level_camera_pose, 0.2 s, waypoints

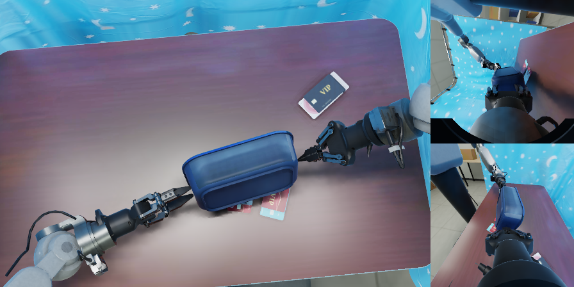R 176 1097 201, -68 70 -20, -28 -1 96, 2. L -57 1103 132, 91 3 42, 3 99 -14, 63. Camera 1222, 0 98 21, 100 0 0
R544774300432570480472499596002 L486776283591503542503599486063

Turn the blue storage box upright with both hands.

R538772303431568476467499594003 L486774285593498537501600502062
